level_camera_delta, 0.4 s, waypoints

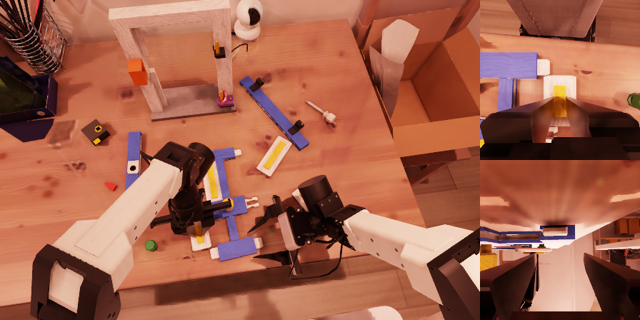R 40 712 108, -84 51 -20, 22 -2 -97, 54. L -92 712 132, 10 94 -33, -97 2 -23, 15. Camera 752, 0 91 40, 100 0 0

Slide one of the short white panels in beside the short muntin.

R500500500499501500501 L496512500501501502485
